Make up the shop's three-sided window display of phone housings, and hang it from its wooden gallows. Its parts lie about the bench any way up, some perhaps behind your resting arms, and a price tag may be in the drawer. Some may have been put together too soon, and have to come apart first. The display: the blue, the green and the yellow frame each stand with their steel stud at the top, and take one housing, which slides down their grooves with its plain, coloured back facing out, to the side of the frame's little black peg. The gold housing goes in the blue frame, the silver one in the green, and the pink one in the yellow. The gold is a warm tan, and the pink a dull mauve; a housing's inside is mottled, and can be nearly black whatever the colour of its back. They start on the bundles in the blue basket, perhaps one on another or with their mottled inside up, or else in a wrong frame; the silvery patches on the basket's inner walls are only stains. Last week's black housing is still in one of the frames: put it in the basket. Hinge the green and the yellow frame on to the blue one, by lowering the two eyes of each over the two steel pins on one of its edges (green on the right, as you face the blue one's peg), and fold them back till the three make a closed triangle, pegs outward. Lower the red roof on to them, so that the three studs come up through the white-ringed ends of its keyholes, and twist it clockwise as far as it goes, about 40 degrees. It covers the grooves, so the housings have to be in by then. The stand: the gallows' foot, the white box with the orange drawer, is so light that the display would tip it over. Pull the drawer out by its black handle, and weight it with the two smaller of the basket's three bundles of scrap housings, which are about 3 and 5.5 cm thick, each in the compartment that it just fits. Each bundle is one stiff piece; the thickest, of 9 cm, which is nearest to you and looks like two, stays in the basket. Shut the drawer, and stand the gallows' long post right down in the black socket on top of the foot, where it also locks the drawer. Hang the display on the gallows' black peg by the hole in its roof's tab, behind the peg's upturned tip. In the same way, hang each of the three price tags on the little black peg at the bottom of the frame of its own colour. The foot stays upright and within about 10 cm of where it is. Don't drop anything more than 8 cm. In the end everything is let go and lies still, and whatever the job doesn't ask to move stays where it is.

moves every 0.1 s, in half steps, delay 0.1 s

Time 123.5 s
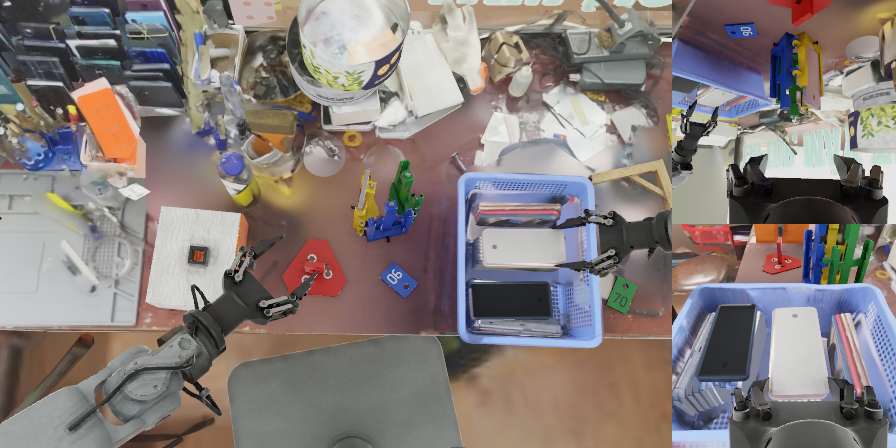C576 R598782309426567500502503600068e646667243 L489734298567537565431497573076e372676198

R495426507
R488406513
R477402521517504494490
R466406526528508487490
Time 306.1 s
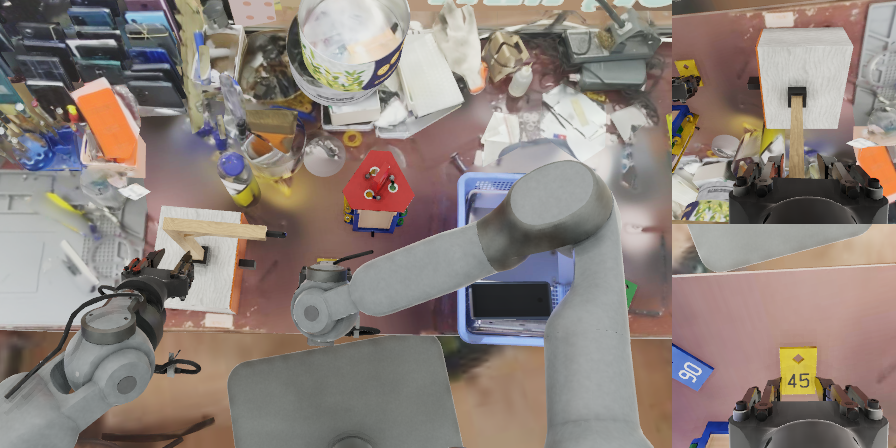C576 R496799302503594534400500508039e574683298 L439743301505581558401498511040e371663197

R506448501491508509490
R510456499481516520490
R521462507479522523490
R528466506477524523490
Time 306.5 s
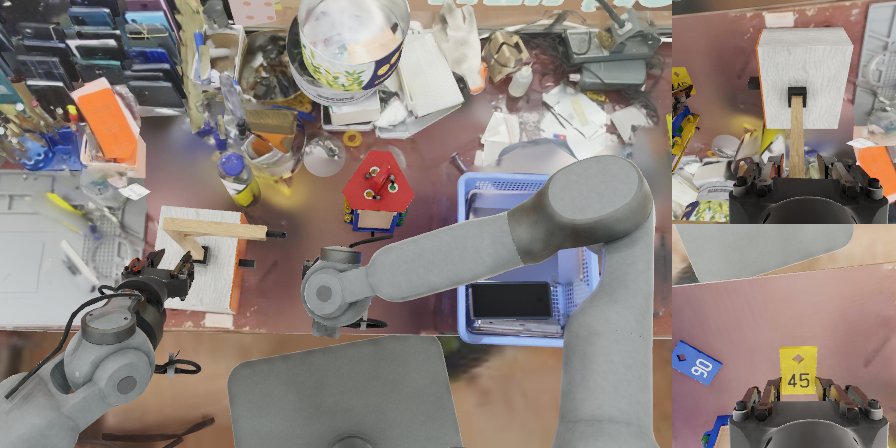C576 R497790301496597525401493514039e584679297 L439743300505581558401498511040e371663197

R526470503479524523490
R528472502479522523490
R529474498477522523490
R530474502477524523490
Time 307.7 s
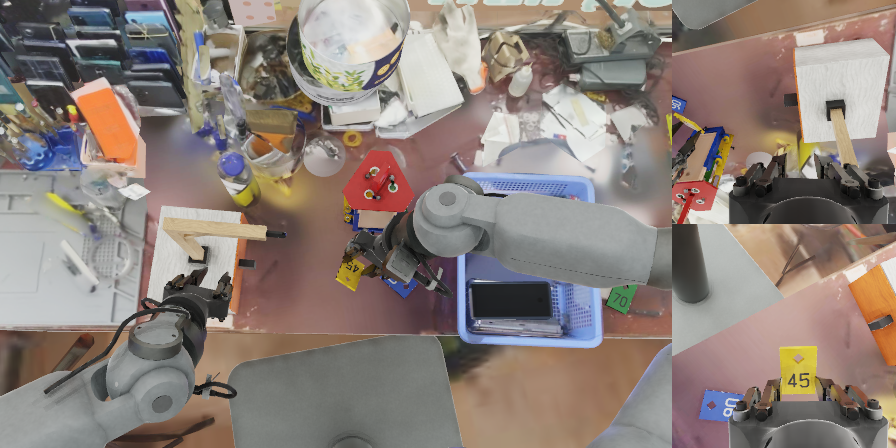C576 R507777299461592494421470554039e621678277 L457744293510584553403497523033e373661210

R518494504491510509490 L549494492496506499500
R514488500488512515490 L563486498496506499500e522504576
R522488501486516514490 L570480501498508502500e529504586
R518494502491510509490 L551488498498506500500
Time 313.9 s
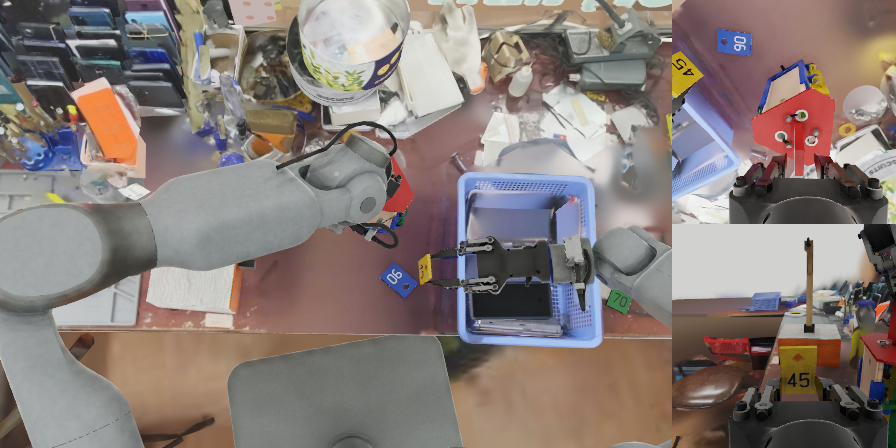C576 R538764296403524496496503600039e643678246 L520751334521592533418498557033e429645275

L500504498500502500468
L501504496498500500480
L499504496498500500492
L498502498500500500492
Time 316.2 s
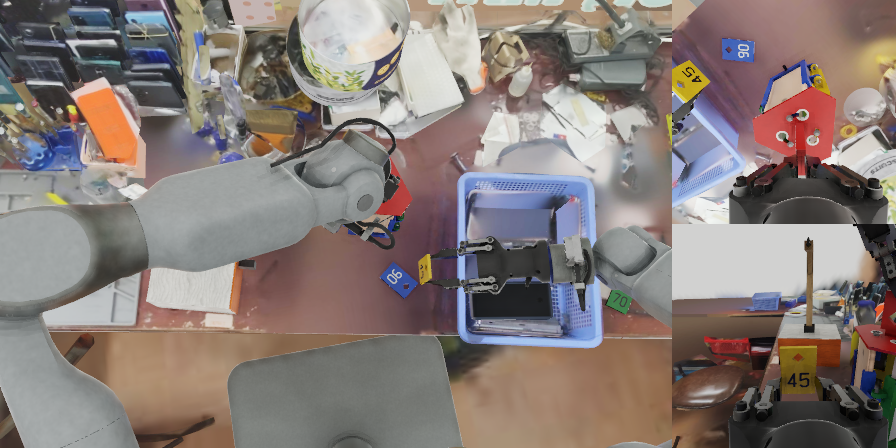C576 R538764296403524496496503600039e643678246 L519746332522593530421499561010e426642273

L495460479502534498492
L490474470500536498492e477458475
L491472473502538498492e485448474
Re503508490 L485472476502536500492
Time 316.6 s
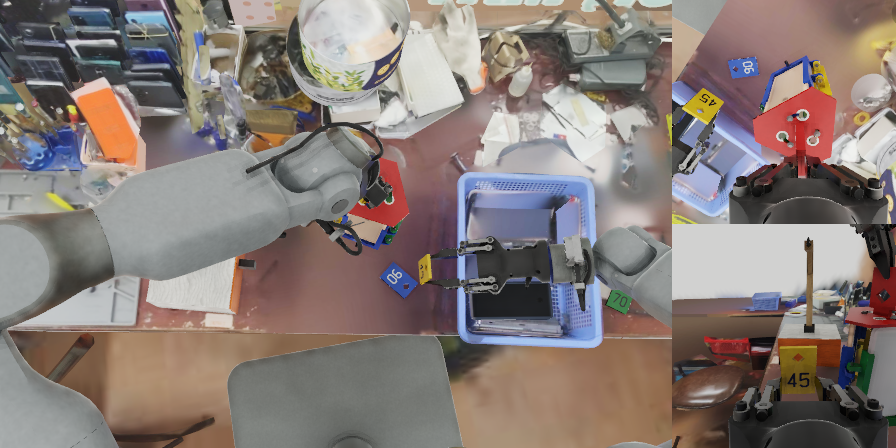C576 R538764296403524496496503600039e643678245 L518739326530592524439500579010e421635269

Re504508488 L485474474500536500492
L487474474502536500492e495452475
L487474474502536498492e507440475
L487474476504536501492
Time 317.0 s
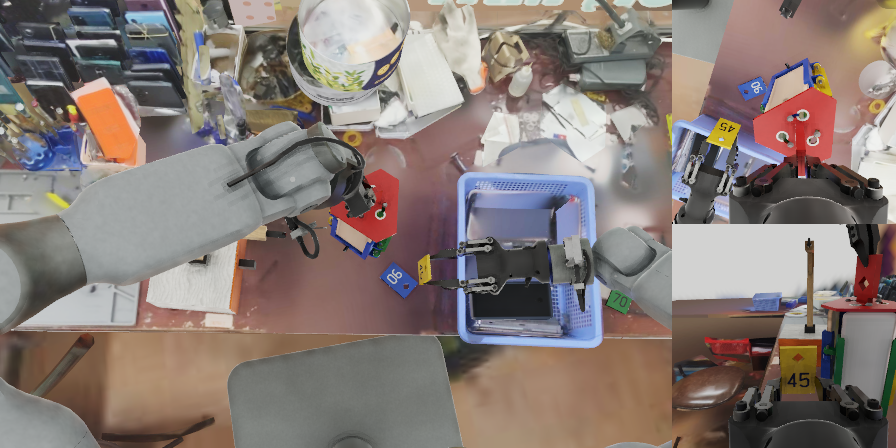C576 R537764296403524496496503600039e644679244 L516735320536592514463500593010e418628264

L487476476502536500492
L489476474500536500492
L487474478502536498492e505466480
L489472478502536498492e504470482
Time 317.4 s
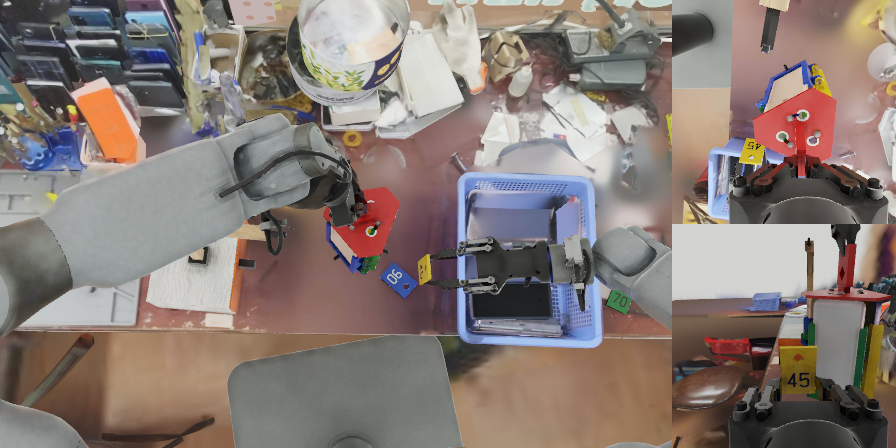C576 R537764296403524496496503600039e644679244 L513732312538592504490500600010e419622261

L487474478502536500492
L489476478502536500492
Re503508490 L489476478502536498492
Re504508488 L489474478502536498492
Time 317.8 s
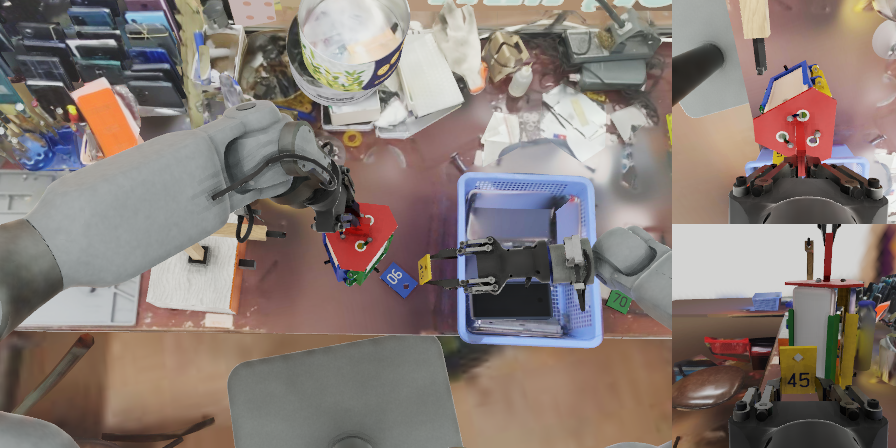C576 R538764296403524495496503600039e644679244 L511728306538592493518500598010e419618258

L489474476502534500492
L489474478502534500492e488504496
L491474477502536498492e488510498
L495474475501536496492
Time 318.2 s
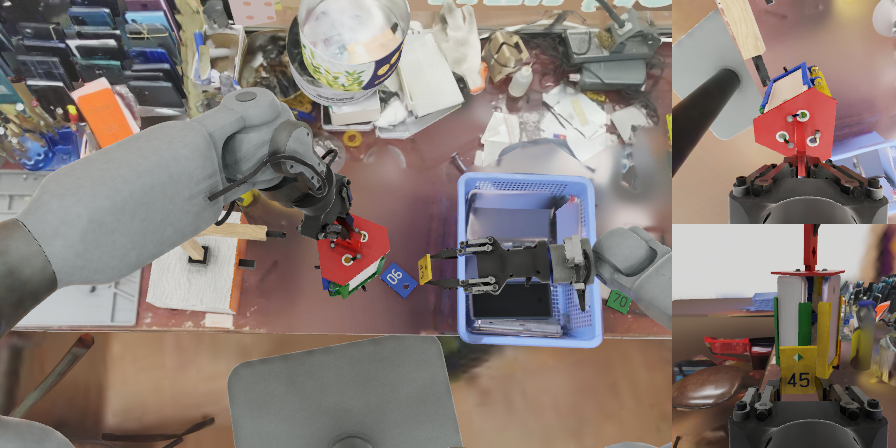C576 R538764296403524496496503600039e644680243 L507724299534593483544500590010e419617257

L493474475500536498492
L493474477502536498492
L495474475502538498492
R482500498500486500490 L495474475502538498492
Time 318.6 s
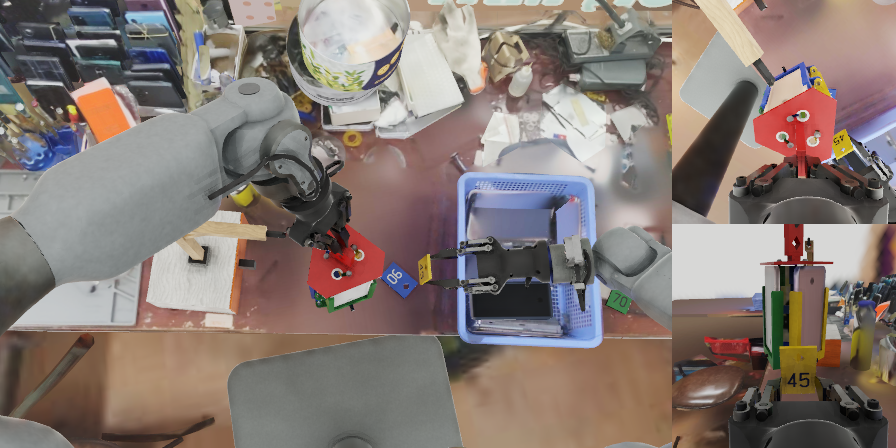C576 R538764296403524496496503600039e643681244 L505720292529592474567500574010e418617257

R464502495500472500490 L493474475502536498492
R447498505502466502490e464564544 L493474475502536498492
R443498505502464502490e455568551 L493476475502538498492
R439502502501472504490 L495478477502534498492
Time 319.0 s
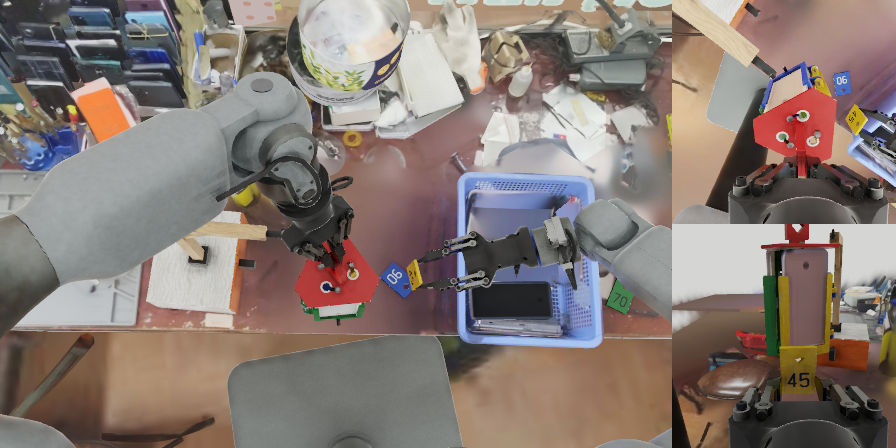C576 R532765294406525476476504597039e639688249 L502717286521592467585500553010e419616258

R442508497501480504490 L496480481500528498492
R450508496502484502490 L498482484500522500492
R468506496500490500490 L501488492502512500492
R476504497 L502492500
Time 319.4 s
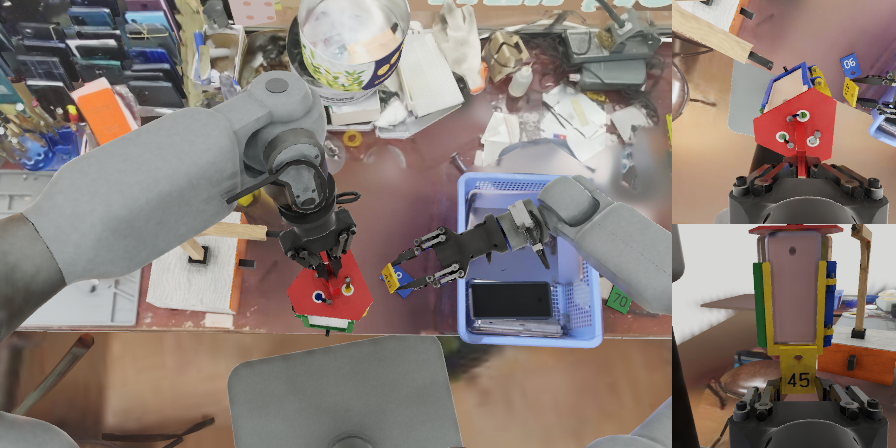C576 R522767293410524463463504593039e632696256 L500714281515592463593500537010e420616258

R481508493 L504494501
R481508493 L504494501e507488495
R481506491 L504494501e509486495
R483506492 L502494500
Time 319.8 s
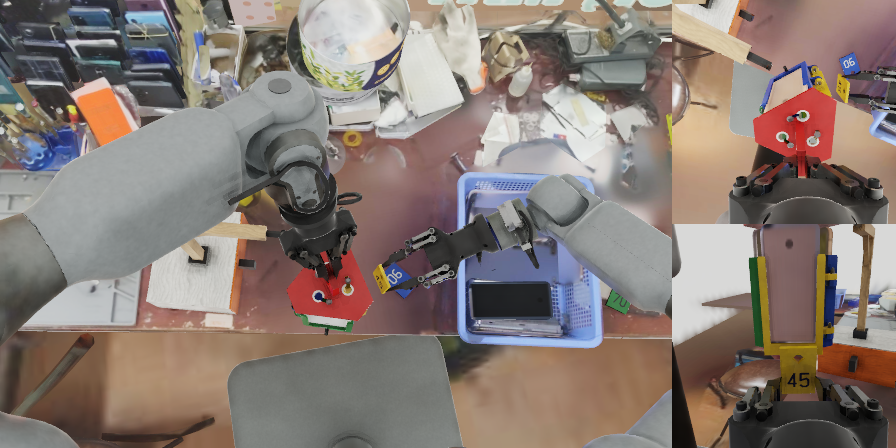C576 R519768293411524463462503593039e630698258 L500714281514592464593500536010e421615258

R487506492 L502496500
R487506492 L504496501
R487504492 L504496501
R487504492 L504496501
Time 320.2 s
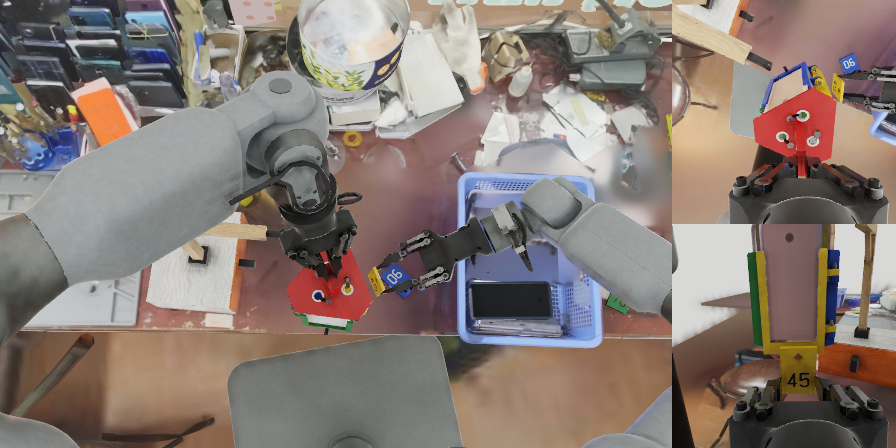C576 R517769292411524462462503592039e630699258 L500714281514592464593500536010e422614257

R491502495 L504494501
R495502495 L502494500
R496500498e499510496 L502496500
R496500498 L502496500
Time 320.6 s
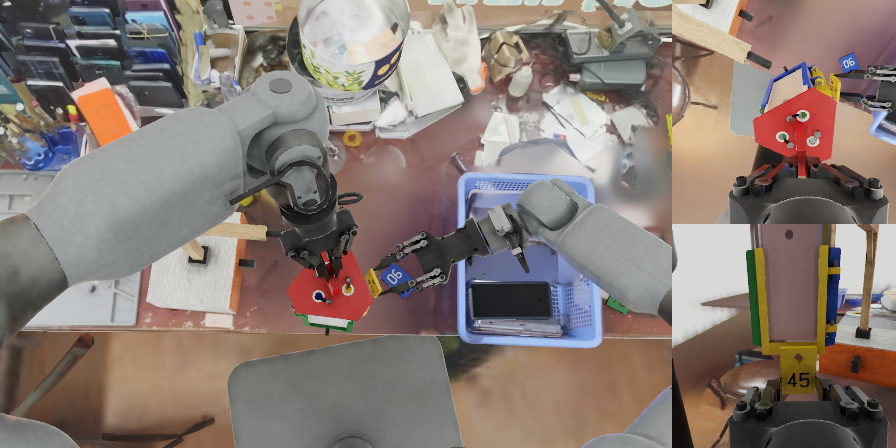C576 R516770291411524462462504592039e629699258 L500714281514592464593500536010e422614257

R496498498
R496498498
R496498498
hold
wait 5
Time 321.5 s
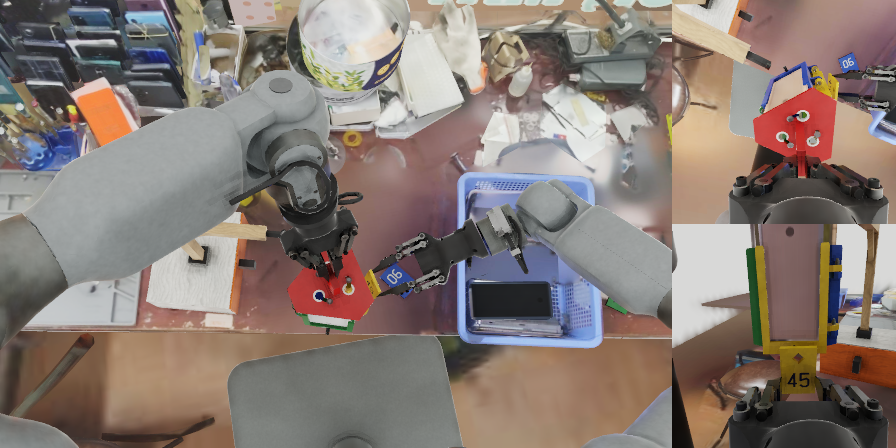C576 R516770291411524462462504592039e629700257 L500713281514592464593499536010e422614257

R491498493500504500490
R485498488502506500490
R492498487
R499500494
R498502498
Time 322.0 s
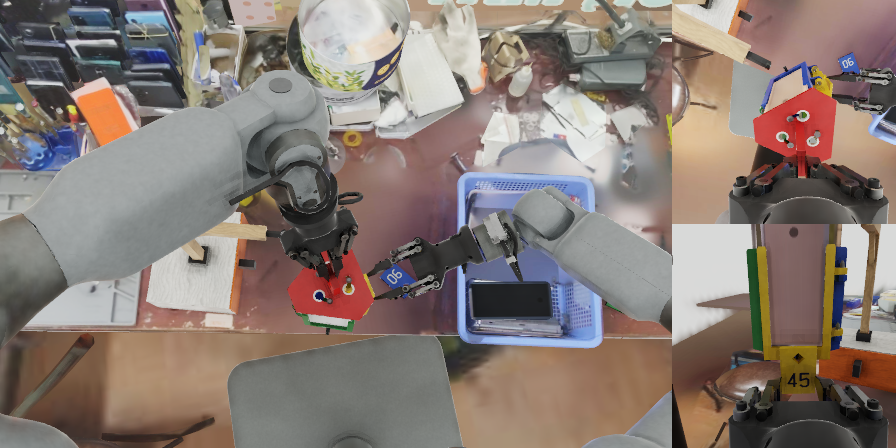C576 R513769289410524464464503593039e630700256 L500713281514592464593499536010e422614257

R498502498
R496502498
R496500498e501508490
R496500498e502508488
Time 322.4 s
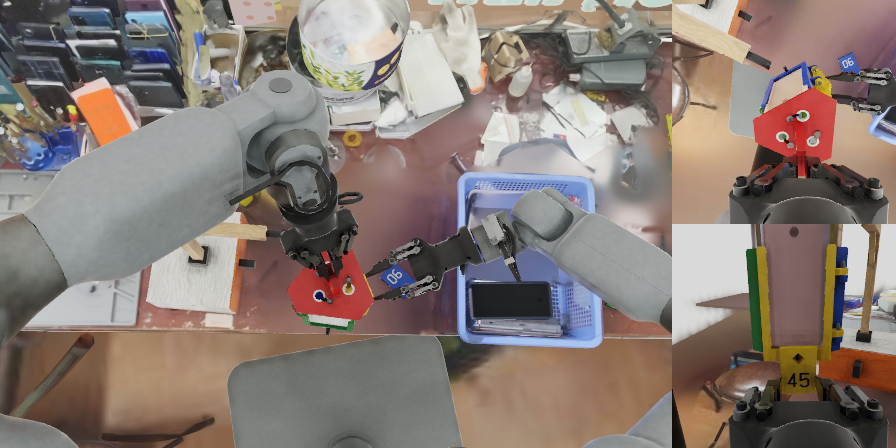C576 R513769289410524465464503593039e630700256 L500713281514592464593499536010e422614257

R494498497
R494498497
R494498497
R494500499
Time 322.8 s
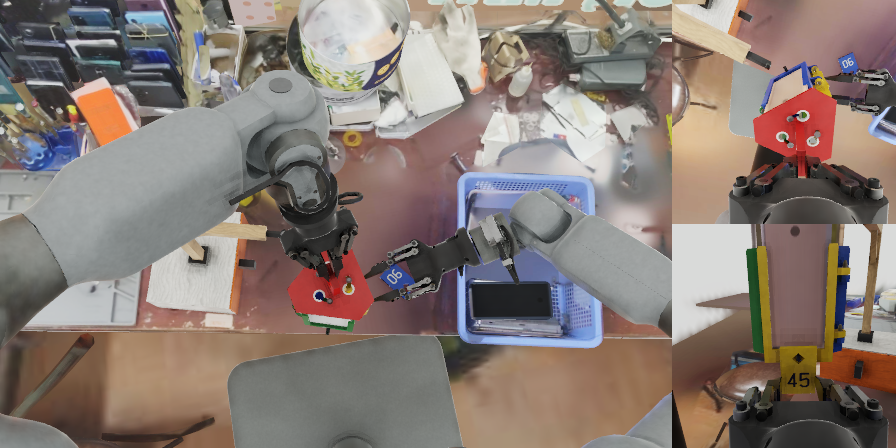C576 R512769288410524464464503593039e630701255 L500713281514592464593499536010e422614257

R492500499
R490500497
R492500497
hold
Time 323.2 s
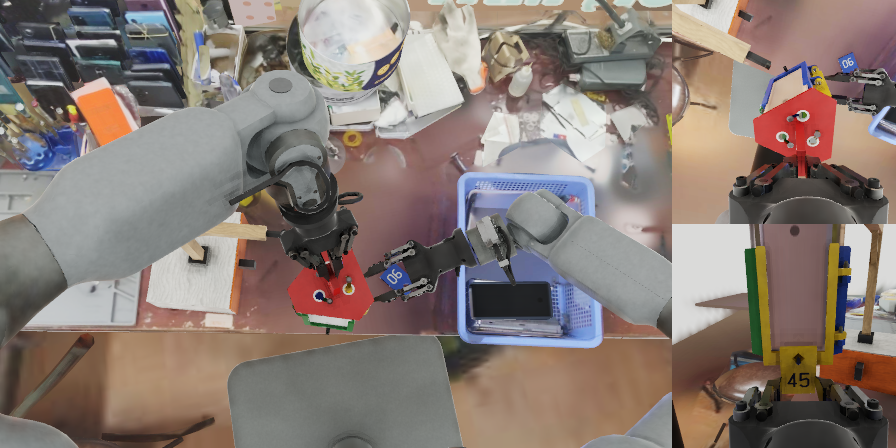C576 R510769288410524465464503593039e630701255 L500713281514592464593499536010e422614257

hold
hold
R500502500500502500490
R498504500
R500506500
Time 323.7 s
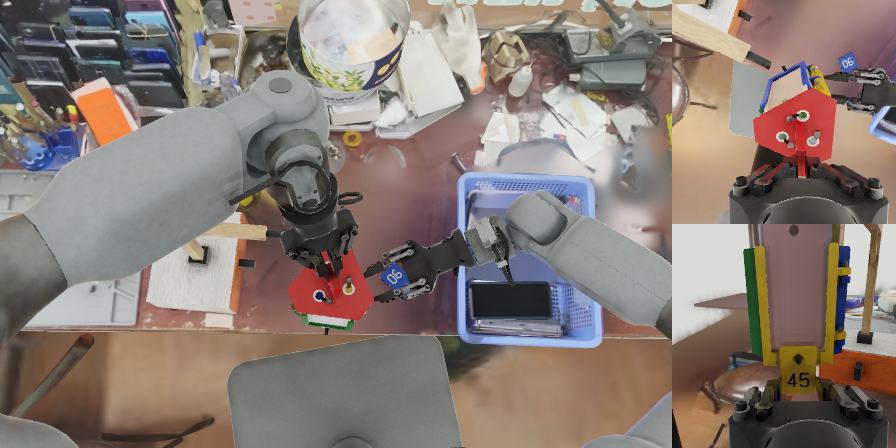C576 R510769288409524465465503594039e630701255 L500713281514592464593499536010e422614257

R500508500
R500506500
R502504500
R504504501500502500515
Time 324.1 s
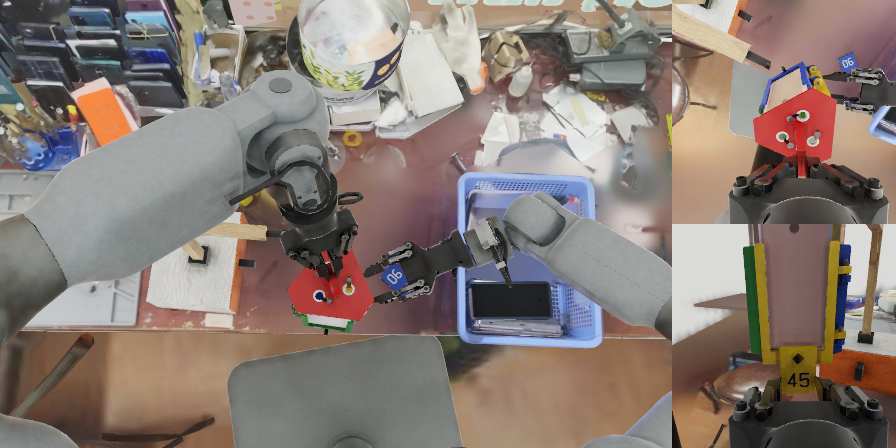C576 R509770288409524465465503594039e630702255 L500713281514592464593499536010e422614257

R504504501500502500515
R502504500498500500512
hold
hold
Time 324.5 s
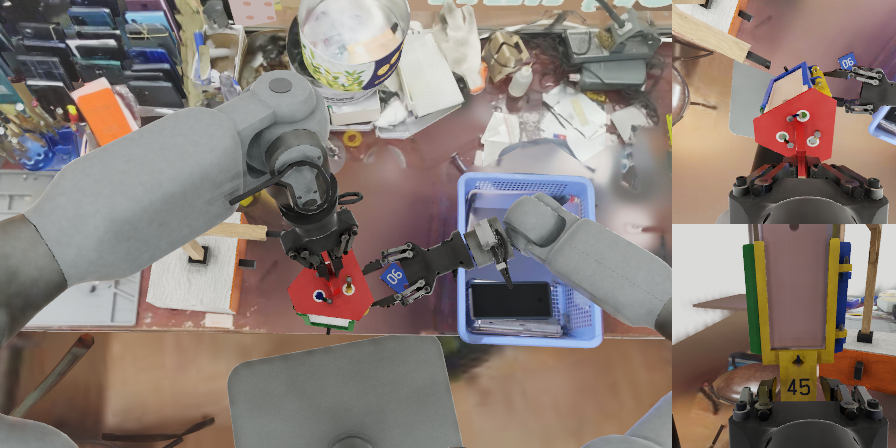C576 R509770288409524466465503594053e630702255 L500713281514592464593499536010e422614257

hold
hold
hold
hold
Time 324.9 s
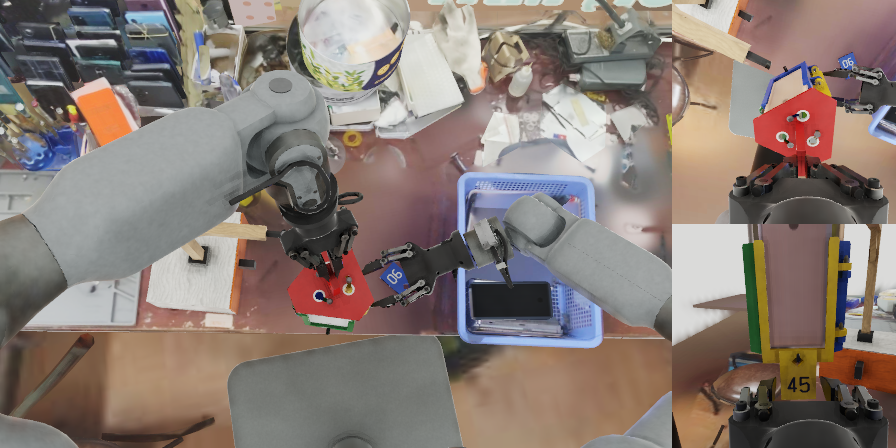C576 R510770288409524465465503594053e630702255 L500713281514592464593499536010e422614257

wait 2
R529496510
R558494520
R557498526
R559496526499508496500
R566492519495514493500
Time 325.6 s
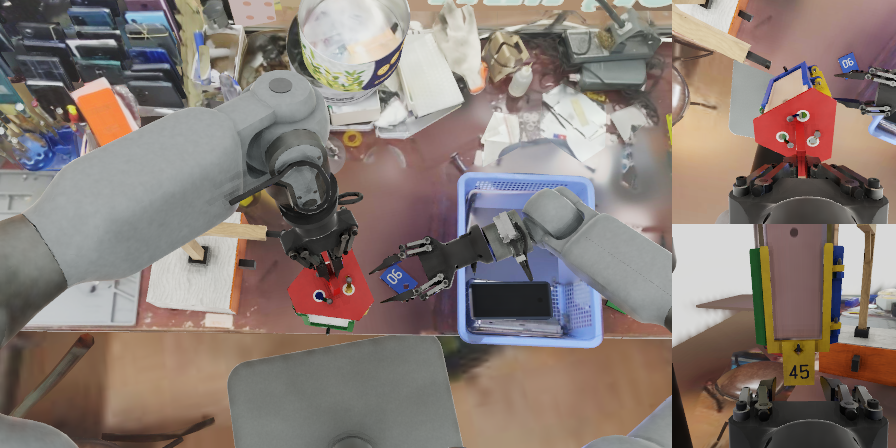C576 R518769290409523465465504594053e632699254 L500713281514592464593499536010e422614257

R572496517493514491500
R570498507486520486500
R566498503482528482500
R569500495482528482500
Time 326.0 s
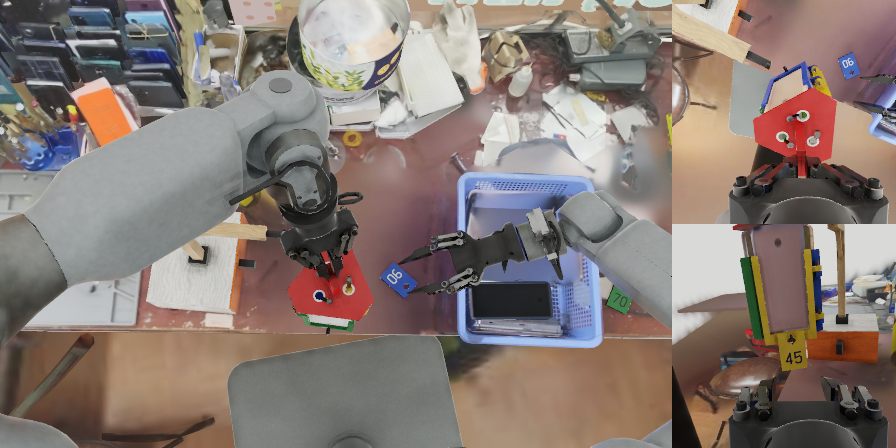C576 R531768294407528476479514597053e638691248 L500713281514592464593499536010e422614257

R570500491480528481500
R566500492480528481500
R566498492482528482500
R566500492482528482500
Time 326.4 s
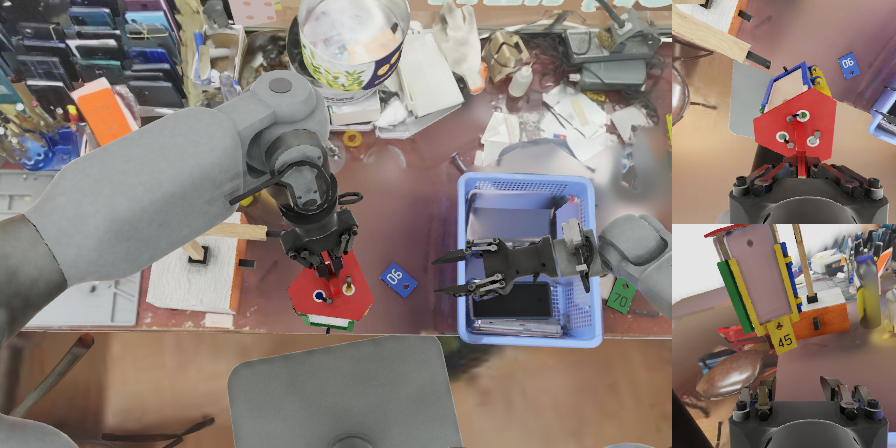C576 R543768294408537491502528596053e645678239 L500713281514592464593499536010e422614257

R566500490480528481500
R566498492480528481500
R566498492480528481500
R566498492482528482500
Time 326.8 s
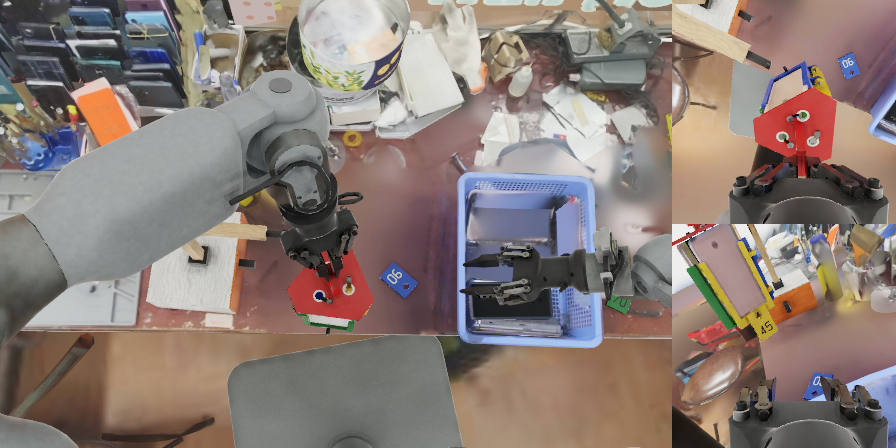C576 R556768294413548503526540588053e649665232 L500713281514592464593499536010e422614257

R564498492482528482500
R564498492480528481500
R564498492480528481500
R563498494482528482500
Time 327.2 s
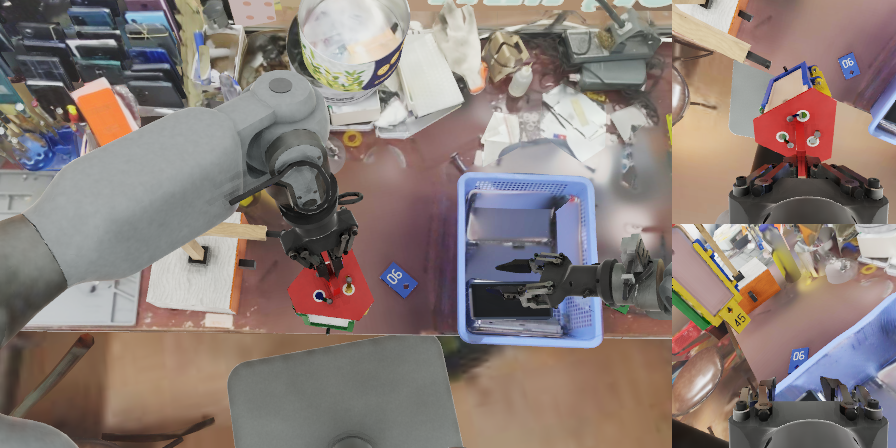C576 R568768294421560513548547574053e649653225 L500713281514592464593499536010e422614257

R563496494482528482500
R563496494482528482500
R561496494482528482500
R561494496482528482500
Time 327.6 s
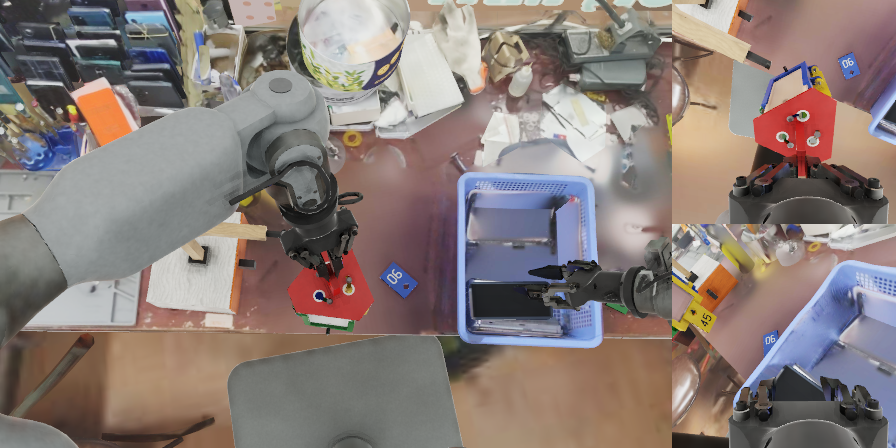C576 R581769293433572519568549554053e648643219 L500713281514592464593499536010e422614257

R561492498482528484500
R561492500482528484500
R560494502484526482500
R558492501484526482500
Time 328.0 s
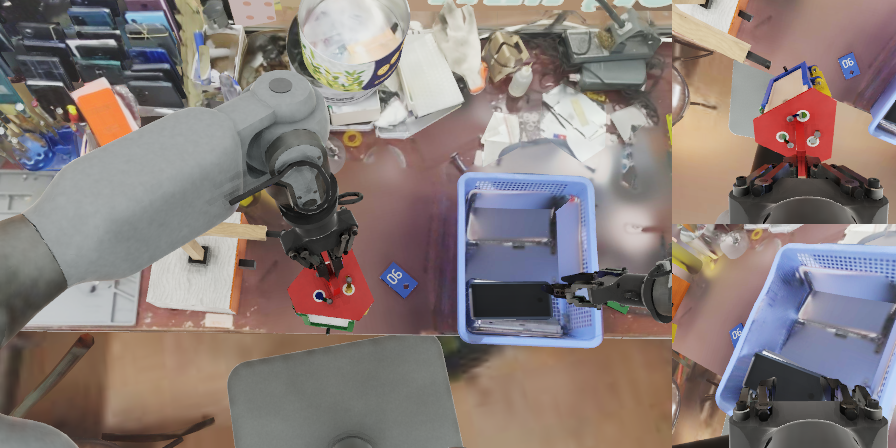C576 R594769291447582520583546531053e646637215 L500713281514592464593499536010e422614257

R558492501482528482500
R558492501484528482500
R556492501484526482500
R559494500482526482500
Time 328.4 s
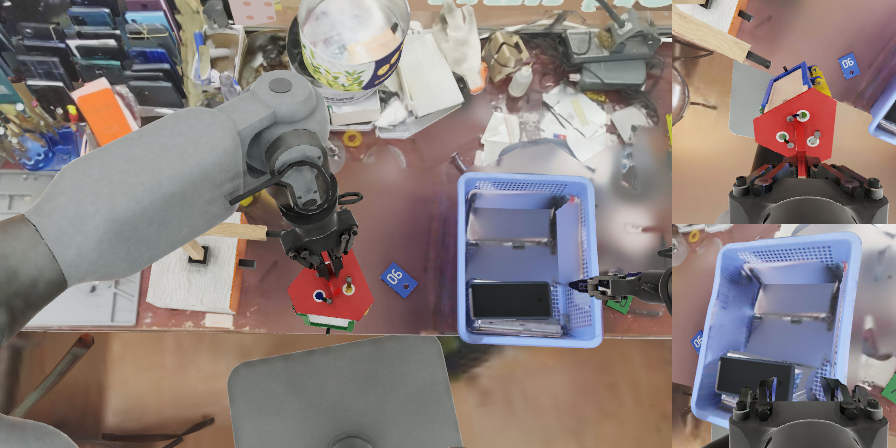C576 R607768291463591518593537507053e645633214 L500713281514592464593499536010e422614257

R558494503484526484500e488472527
R560496502482528482500e485466536
R568500493479528479500
R563498494480526481500
